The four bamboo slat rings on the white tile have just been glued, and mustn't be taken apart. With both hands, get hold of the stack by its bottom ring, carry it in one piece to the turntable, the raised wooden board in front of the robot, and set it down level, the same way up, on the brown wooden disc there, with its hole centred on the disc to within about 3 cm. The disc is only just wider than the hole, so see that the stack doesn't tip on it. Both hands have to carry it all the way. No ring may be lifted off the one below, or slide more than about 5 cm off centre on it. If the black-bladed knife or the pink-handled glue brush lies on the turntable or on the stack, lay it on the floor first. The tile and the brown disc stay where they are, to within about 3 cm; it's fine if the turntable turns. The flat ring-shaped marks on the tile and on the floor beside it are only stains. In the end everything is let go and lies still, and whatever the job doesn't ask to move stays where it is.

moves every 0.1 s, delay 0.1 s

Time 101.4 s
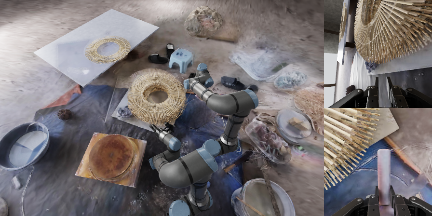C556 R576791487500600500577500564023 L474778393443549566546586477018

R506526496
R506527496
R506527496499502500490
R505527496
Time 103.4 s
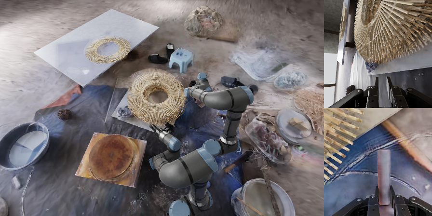C556 R579813486500600500578500562023 L474778393443549566546586477018

R501508498
R501508499
R501507499
R501507499
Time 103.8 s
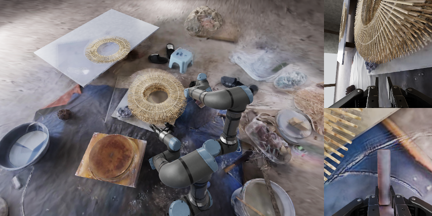C556 R579815485500600500578500562023 L474778393443549566546586477018

R501507499
R500507499
R500507499
R500506499
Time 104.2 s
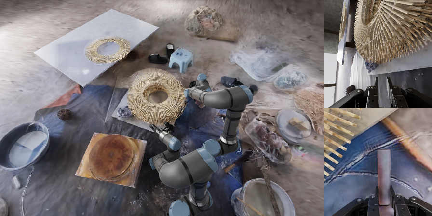C556 R579816485500600500578500562023 L474778393443549566546586477018

R500506499
R500506499
R500506499
R500506499
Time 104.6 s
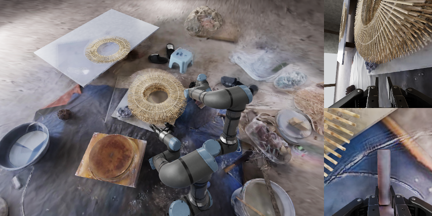C556 R579817485500600500578500562023 L474778393443549566546586477018

R500506499
R500506499
R500505499
R501504499
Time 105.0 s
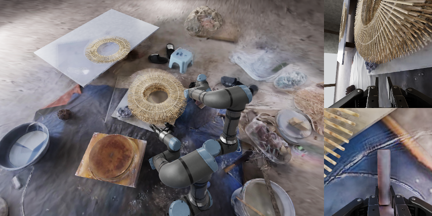C556 R579817485500600500578500562023 L474778393443549566546586477018

R501504499
R500503499
R500503499
R500503499
R500503499
R500503499
R500502499
hold
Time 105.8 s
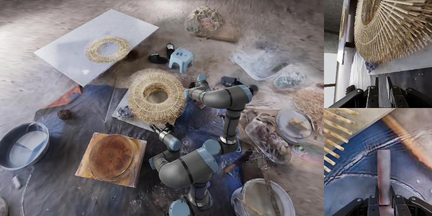C556 R579818485500600500578500562023 L474778393443549566546586477018

hold
hold
hold
R500500500500501500527
R500500500500501500527
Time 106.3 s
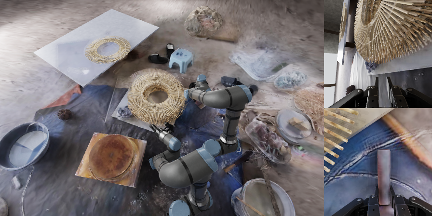C556 R579818485500600500578500562023 L474778393443549566546586477018

R500500500500501500527
R500500500500500500527
R500500500500500500522
R500500500500500500505
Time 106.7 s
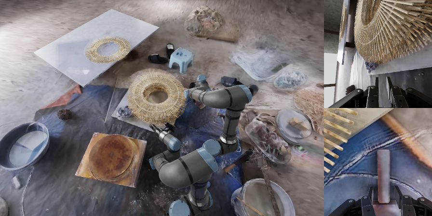C556 R579818485500600500579500561047 L474778393443549566546586477018

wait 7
R500496500
R500492500
R500486500
R500480500
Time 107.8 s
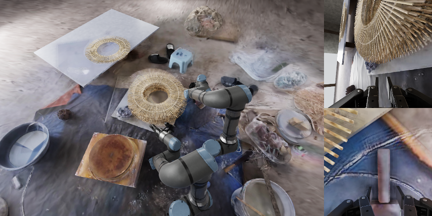C556 R579818485500600499579500561049 L474778393443549566546586477018

R500477501
R498477505500500503500 L501503501499502502500
R497478509499500506500 L501505503498503503500
R495479513498500510500 L501508504498505504500
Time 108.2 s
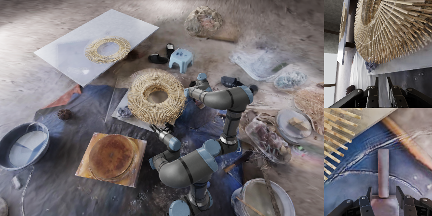C556 R579813485499600499579501562049 L474778393443548567546586477018

R495480516497500512500 L502510505497506505500
R494481517497499513500 L502511505498506505500
R493485518497499512500 L502511505498506505500
R492488520497499512500 L502511505498506505500
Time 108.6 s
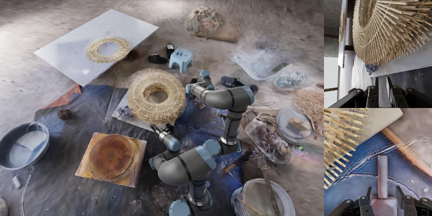C556 R577808489490599497578510562049 L474780395445548568541587473018

R492490521498500512500 L502511505498506505500
R491491522498500512500 L502510505498505505500
R491492523498500512500 L502510505497505505500
R491492523497500511500 L501510505497505505500
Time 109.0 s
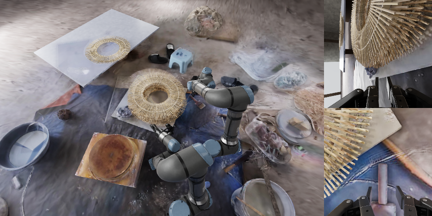C556 R575806494480598494576519562049 L475783396446547570536588469018

R491494523497500511470 L501509505498505505500
R490495523497499511470 L501509505498505505500
R490496523498499510470 L501509505498505504500
R490496523498499510490 L501509505498505504500
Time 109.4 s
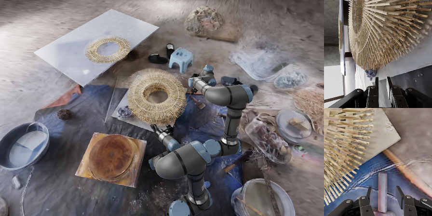C556 R572805499471595492574528561037 L475785397447546571531589466018

R490496523498500510482 L501509505498505504500
R490496523498500510500 L502509505498505504500
R490497522498500510500 L501508504499504504500
R490497522498500510500 L501508504499504504500
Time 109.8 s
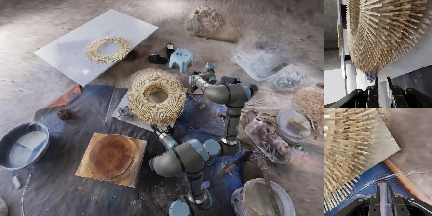C556 R570804504464593490571535561019 L475787398448546572527589463018

R489498522498500509500 L501507504499504504500
R489498522498500509500 L501508505498504504500
R489498522498500509500 L501508505498505504500
R488498522498500510500 L502508505498505504500
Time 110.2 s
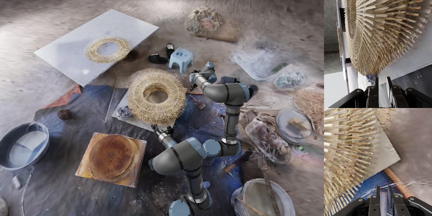C556 R567804509457590488568541561019 L476789399449545573523589461018

R488498522498500510500 L502508505498505504500
R488499522498499510500 L502508505498504504500
R491499518498499508500 L501506504499503503500
R491499518498499507500 L501506504499503503500
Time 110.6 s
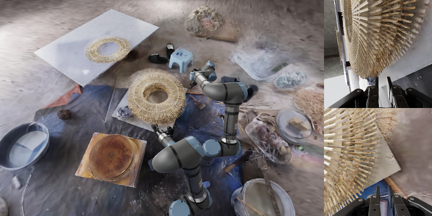C556 R564804514450585486564548560019 L476791400451545575519589459018

R490499518498500507500 L501507504499504503500
R489499519498500508500 L501507504499504504500
R488500520498500509500 L501508504499504504500
R487500521498500509500 L501508504498504504500
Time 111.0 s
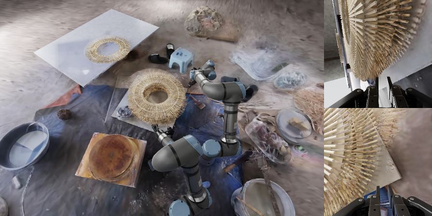C556 R562804518445582484561552559019 L476792401452544575516589458018

R487500521498500509500 L501508504498504504500
R487500521498500509500 L501508505498504504500
R489500518498500508500 L501507504499504503500
R489500517498500508500 L501507504499504503500
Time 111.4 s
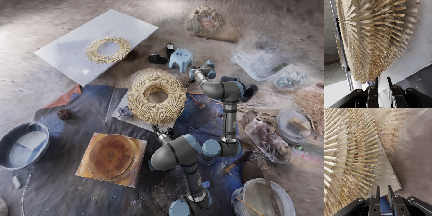C556 R558804523439577483557558558019 L477795402453544576511589455018

R488500517498500508500 L501507504499504503500
R487500518498500508500 L501507504499504503500
R485500519498500509500 L501508505498504504500
R485500519498500509500 L501508505498504504500
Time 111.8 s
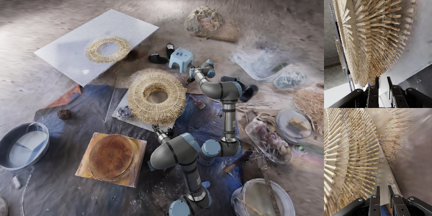C556 R555804527435573481553562557019 L477796403454544577508589454018

R485500520498500509500 L501508505498504504500
R485500520498499509500 L502508505498504504500
R487500517499499508500 L501507504499504503500
R486501516499500508500 L501507504499504503500
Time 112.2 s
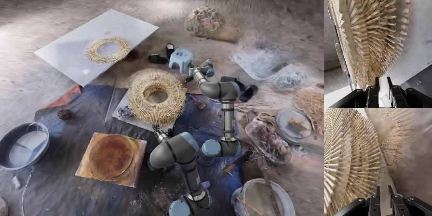C556 R551804531429568480548567556019 L477798404455544578503588453018

R485501515499500508500 L501507504499504503500
R484501516498500509500 L501508504499504504500
R482501516498500509500 L502508505498504504500
R481501516498499509500 L502508505498504504500
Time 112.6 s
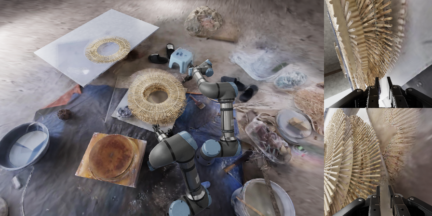C556 R547804535424562479543571555019 L478800405457543579499588452018

R481501516498499509500 L502508505498504504500
R481502516498499509500 L502508505498504504500
R483501515498500508500 L501507504499504503500
R483501513498500507500 L501507504499503503500
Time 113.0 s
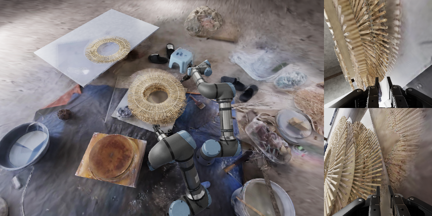C556 R543805538421556477538575554019 L478801406458543580495587450018

R484501511498500507500 L501506504499503503500
R484501509499500506500 L501506504499503503500
R485501508499500506500 L501506504499503502500
R486501507499500505500 L501505503499503502500
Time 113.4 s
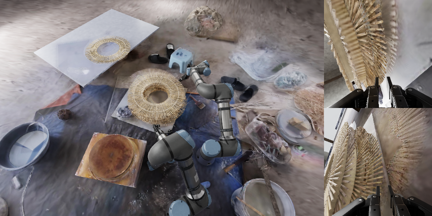C556 R540805541418552476533578553019 L478803407459543580491586450018

R487501506499500505500 L501505503499502502500
R488501506499500505500 L500504502
R489501505499500504500 L500504502499502502500
R490501505499500504500 L501503502
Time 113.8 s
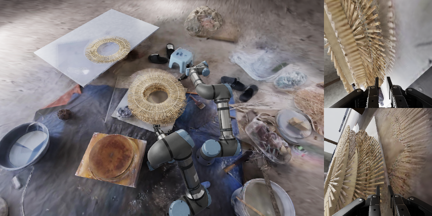C556 R536805542416548476530580552019 L478804407460543581489585449018

R491500504499500503500 L501503502
R492500504499500503500 L501503502
R493500504 L500503502500501501500
R493500503500500502500 L500502502
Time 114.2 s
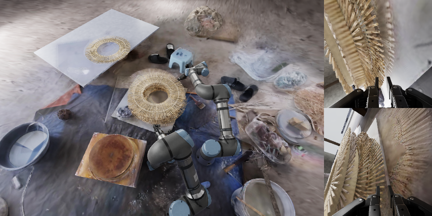C556 R534806543414545475528581552019 L479805408460543581488585449018

R494500503500499502500 L500502501
R494500503 L500502501500501501500
R495500503500500502500 L500502501
R495500502 L500502501
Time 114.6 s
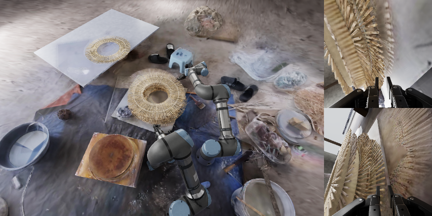C556 R533806544414544475526582552019 L479805408461543581487585449018

R496500502500500502500 L500502501500501501500
R496500502
R496501502
R496500502499500502500 L500501501500501501500
